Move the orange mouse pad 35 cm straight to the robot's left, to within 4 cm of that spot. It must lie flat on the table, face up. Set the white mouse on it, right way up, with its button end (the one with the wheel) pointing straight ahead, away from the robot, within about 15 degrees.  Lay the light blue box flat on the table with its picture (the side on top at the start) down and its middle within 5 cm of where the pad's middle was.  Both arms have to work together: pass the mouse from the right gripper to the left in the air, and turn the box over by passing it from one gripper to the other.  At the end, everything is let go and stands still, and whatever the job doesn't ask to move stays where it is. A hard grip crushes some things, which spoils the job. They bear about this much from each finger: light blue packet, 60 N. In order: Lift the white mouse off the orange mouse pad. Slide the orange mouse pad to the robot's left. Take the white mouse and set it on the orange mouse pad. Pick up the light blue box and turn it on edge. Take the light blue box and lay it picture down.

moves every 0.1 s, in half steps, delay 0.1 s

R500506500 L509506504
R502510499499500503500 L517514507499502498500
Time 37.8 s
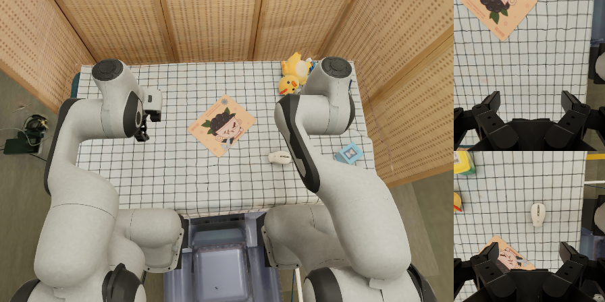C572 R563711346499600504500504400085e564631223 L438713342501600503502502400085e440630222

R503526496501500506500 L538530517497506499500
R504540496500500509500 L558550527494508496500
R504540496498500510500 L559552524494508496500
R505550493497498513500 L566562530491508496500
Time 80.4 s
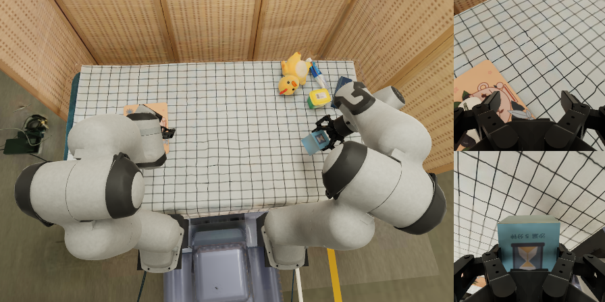C572 R592752346450586488543512411063e575624273 L444760366537581546580497441085e437623270

R406480527483514529490 L550456488515534490500
R404482528481514529490 L550456488516532488500
R409482528481512529490 L547456490518532487500
R407482528481512529490 L540456491521530485500
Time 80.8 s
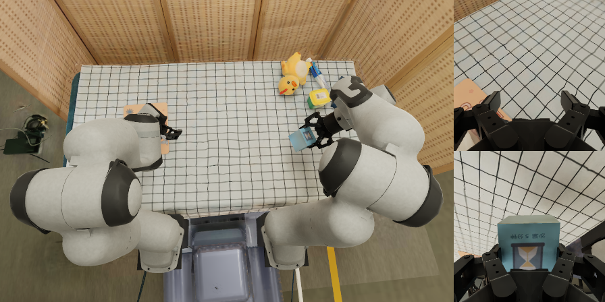C572 R579750348439578486538514409063e574624276 L452757365549576543571494430085e436622268

R405480529481512529490 L537456493522528482500
R409480528480512528490 L532458493521526480500
R404480528481512529490 L532460493522524478500
R402478528481512529490 L531460496522524478500
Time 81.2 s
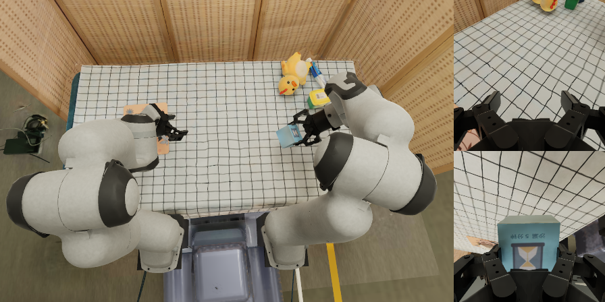C572 R564748350426566485532514406063e572625281 L461753363564566540559491420085e435622267

R407478528481512529490 L529464495522522478500
R406478527481510529490 L528468497522522478500
R402478528479510530490 L526474498522522476500
R407478528479510530490 L524480499521522479500
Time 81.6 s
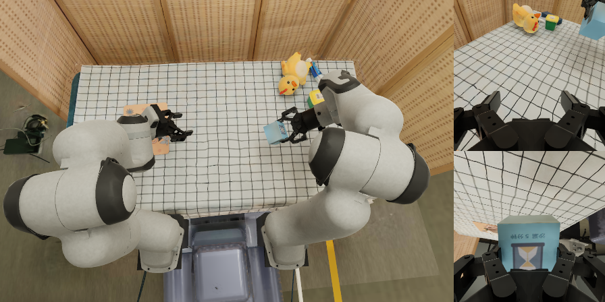C572 R551745352417553485526513404063e570626285 L468748362577552537549489413085e434623268

R405478529479510530490 L524484504521522479500
R402478528480510532490 L524484508521522479500
R407478528481510529490 L524484513521520479500
R404478528481508529490 L523486515521520479500
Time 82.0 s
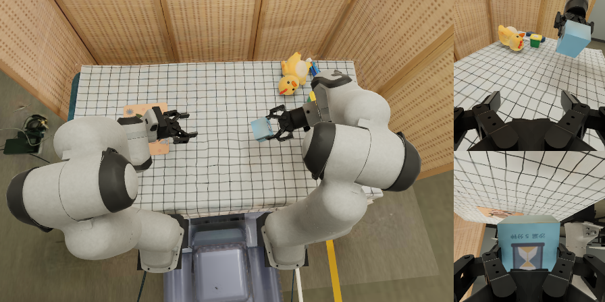C572 R537743355409539486520511403063e568627290 L475744360587537531538488408085e434623273

R402478528480508532490 L525486514522522478500
R406476527480508532490 L523486515521520479500
R404478528480508532490 L523486515522520478500
R409478528482508531490 L522486513522520478500
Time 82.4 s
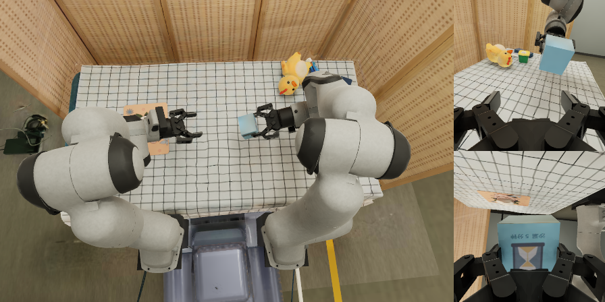C572 R524740357404525487515508401063e565629295 L481741359594523524527490404085e436626282

R415478527481506529490 L521488514521520480500
R436482523485504523490 L512492514520514486500
R445484523486504521490 L510494515519512488500
R453482523487504518490 L509492513517512489500
